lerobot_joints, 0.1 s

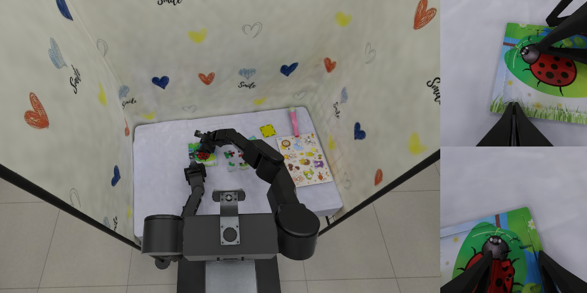R joints -58 -2 72 -34 -42 40 26, 543 121 27, 14 67 -73, 98 -21 -1, 51. L joints 3 -5 -23 99 -1 34 -55, 433 153 17, 72 13 -68, 17 -98 0, 3. Camera -158 18 1271, 49 0 -87, -4 -100 -2
{"right_j1.pos": -57.9, "right_j2.pos": -2.4, "right_j3.pos": 71.8, "right_j4.pos": -34.4, "right_j5.pos": -42.5, "right_j6.pos": 40.3, "right_j7.pos": 26.1, "right_grip.pos": 51, "left_j1.pos": 3.2, "left_j2.pos": -4.7, "left_j3.pos": -23.2, "left_j4.pos": 98.8, "left_j5.pos": -1.1, "left_j6.pos": 34.2, "left_j7.pos": -55.1, "left_grip.pos": 3}

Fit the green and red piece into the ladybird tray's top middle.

{"right_j1.pos": -57.7, "right_j2.pos": -1.9, "right_j3.pos": 71.6, "right_j4.pos": -34.7, "right_j5.pos": -42.7, "right_j6.pos": 40.1, "right_j7.pos": 26.1, "right_grip.pos": 52, "left_j1.pos": 3.4, "left_j2.pos": -4.8, "left_j3.pos": -23.0, "left_j4.pos": 98.4, "left_j5.pos": -0.6, "left_j6.pos": 34.0, "left_j7.pos": -55.9, "left_grip.pos": 2}
